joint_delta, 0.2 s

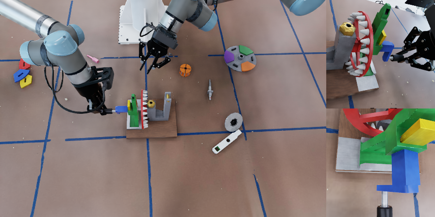R joints 35 -65 94 -60 103 -19, 506 -180 60, 28 22 -94, 96 -5 27, 22. L joints -13 -119 -100 -134 -73 -65, 367 -10 127, 48 -52 -71, -35 -85 39, 27. Camera 863 -5 804, -43 7 -90, 7 100 4

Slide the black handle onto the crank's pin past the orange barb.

R498507497497498501478 L500500500500500500499
